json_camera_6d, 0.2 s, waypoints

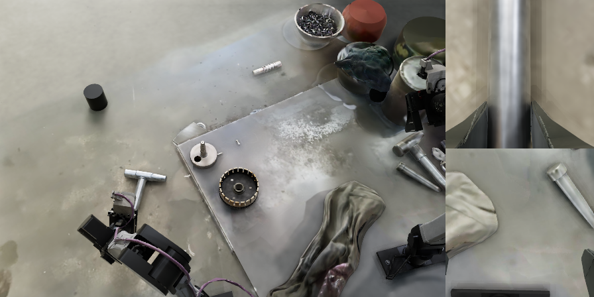R 548 -68 1103, -13 7 99, 97 -21 15, 87. L -292 227 1271, 9 -41 91, 99 15 -3, 25. Camera 1219, 0 -51 -86
{"right": {"position": [0.548, -0.068, 1.103], "rotation": [-0.219, -0.975, 0.043, 0.967, -0.211, 0.145], "gripper": 0.087}, "left": {"position": [-0.292, 0.227, 1.271], "rotation": [0.121, -0.900, -0.419, 0.988, 0.148, -0.032], "gripper": 0.025}}

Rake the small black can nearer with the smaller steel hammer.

{"right": {"position": [0.548, -0.068, 1.103], "rotation": [-0.219, -0.975, 0.042, 0.967, -0.211, 0.146], "gripper": 0.087}, "left": {"position": [-0.292, 0.182, 1.274], "rotation": [0.060, -0.878, -0.475, 0.995, 0.091, -0.042], "gripper": 0.000}}
